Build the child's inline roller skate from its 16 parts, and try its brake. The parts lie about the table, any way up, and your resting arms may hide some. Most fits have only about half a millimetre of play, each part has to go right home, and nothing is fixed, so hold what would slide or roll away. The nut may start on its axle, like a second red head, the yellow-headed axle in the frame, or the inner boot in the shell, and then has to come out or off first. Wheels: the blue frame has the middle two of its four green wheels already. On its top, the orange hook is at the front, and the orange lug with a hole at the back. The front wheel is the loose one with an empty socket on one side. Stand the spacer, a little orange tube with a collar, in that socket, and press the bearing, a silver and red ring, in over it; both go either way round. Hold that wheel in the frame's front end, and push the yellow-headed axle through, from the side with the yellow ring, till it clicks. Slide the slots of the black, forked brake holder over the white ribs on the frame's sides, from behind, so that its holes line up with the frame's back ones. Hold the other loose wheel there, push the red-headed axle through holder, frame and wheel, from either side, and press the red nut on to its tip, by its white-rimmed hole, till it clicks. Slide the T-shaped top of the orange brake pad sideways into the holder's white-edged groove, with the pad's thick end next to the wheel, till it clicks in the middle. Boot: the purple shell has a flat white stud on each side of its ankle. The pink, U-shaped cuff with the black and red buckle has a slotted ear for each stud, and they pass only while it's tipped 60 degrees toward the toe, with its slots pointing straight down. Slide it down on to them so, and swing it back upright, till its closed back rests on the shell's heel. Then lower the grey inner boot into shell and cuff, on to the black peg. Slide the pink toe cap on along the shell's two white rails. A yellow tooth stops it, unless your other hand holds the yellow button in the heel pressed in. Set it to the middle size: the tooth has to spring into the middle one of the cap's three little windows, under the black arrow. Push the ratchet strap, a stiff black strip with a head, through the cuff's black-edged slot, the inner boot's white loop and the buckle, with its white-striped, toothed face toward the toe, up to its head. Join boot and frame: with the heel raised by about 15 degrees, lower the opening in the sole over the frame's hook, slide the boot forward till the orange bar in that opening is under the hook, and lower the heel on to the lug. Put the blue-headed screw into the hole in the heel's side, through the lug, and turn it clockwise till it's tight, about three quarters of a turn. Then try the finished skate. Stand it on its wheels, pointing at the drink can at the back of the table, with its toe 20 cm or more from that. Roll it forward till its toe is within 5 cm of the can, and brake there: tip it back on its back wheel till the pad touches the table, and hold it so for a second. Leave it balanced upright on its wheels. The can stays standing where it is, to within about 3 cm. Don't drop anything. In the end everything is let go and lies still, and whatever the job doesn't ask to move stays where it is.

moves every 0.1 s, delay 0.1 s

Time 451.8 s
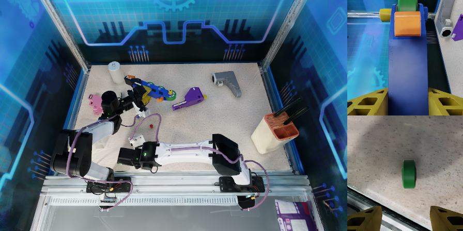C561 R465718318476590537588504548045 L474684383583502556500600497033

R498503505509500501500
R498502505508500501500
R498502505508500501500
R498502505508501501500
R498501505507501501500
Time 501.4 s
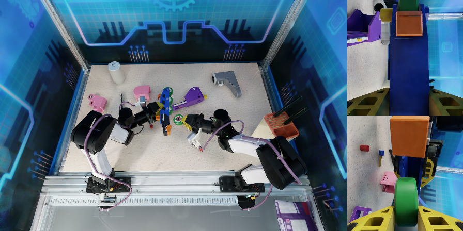C561 R509704356408520535479402500020 L488705375586501551502400499033

hold
R497500501
R494500500501500500490
R491499501
R489499501502500501490
R489499504
R490499507502502501490
R491498508502503501490
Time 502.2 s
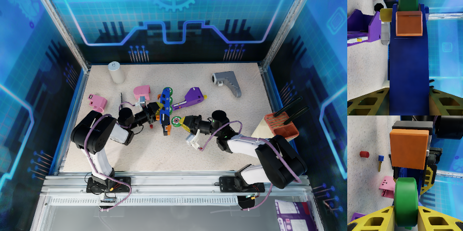C561 R506705354408521532478402500020 L488705375586501551502400499033

R491496508502503501490
R491495509503503502490
R491495509502503502490
R492496510502503502490
R493495510503502502490
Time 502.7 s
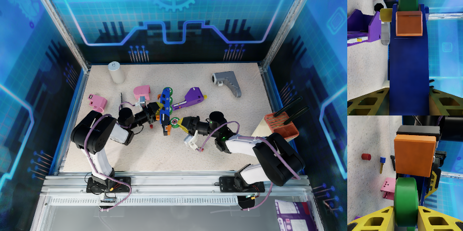C561 R504706353408521532478403500020 L488705375586501551502400499033

R494496510503502502490
R494496509503502502490
R494495509503502502490
R495495509503502502490
R495495508503502502490
